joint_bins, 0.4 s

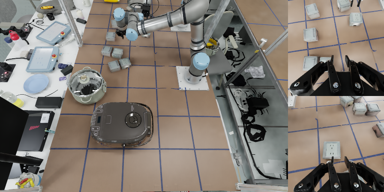R joints 74 -93 137 -133 -63 -98, 413 -229 87, 9 44 -90, 99 -17 1, 43. L joints -96 -111 -93 -67 68 95, 578 81 164, -7 -37 -93, -98 18 0, 44. Camera 469 1124 1033, -4 -48 -87, -100 0 5

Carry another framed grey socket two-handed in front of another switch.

127 128 128 129 129 127 127 128 128 128 128 128 128 127
